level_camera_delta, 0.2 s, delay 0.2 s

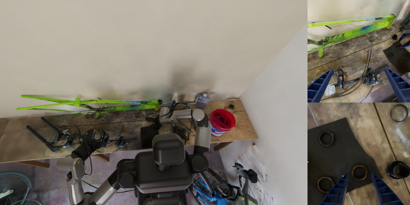R -11 1254 479, -29 95 8, 28 0 96, 45. L -385 977 317, 26 59 77, 95 -1 -31, 102. Camera 1293, -1 86 51, 100 2 0

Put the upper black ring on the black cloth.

R584440479500499500501 L561559567490515506485
